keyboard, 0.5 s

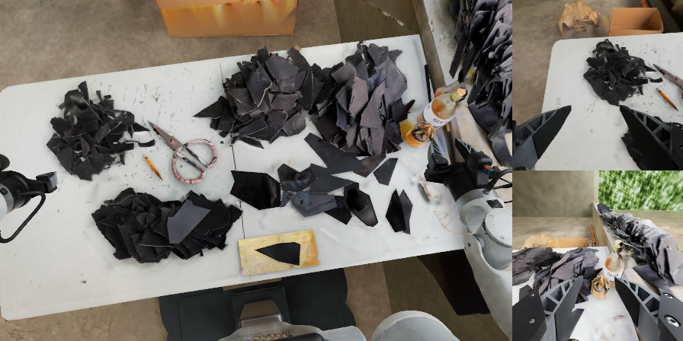R 420 810 260, -4 46 88, 100 -1 5, 50. L -500 843 195, -4 87 50, 100 0 7, 78. Camera 987, 0 97 24, 100 0 0

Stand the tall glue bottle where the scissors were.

R> d41 f6 w68 i7 e4 x1
